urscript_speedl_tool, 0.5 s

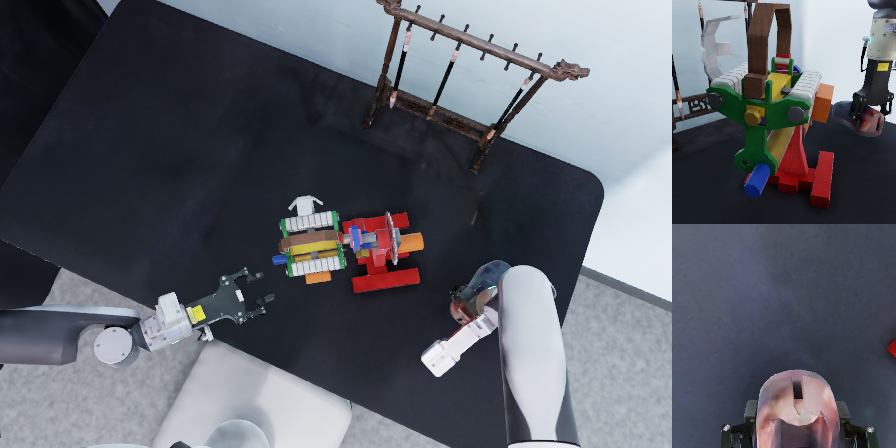R 253 950 68, -2 100 3, -67 -3 74, 61. L -137 907 102, 88 23 41, 43 -2 -90, 37. Camera 1029, 0 97 24, 100 0 0

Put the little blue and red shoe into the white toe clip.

speedl(in_tool([0.163, 0.054, -0.148, -0.16, -0.10, -0.56]), a=5) # right
rq_move(182) # right
speedl(in_tool([0.000, 0.000, 0.000, 0.00, 0.00, 0.00]), a=5) # left
rq_move(115) # left
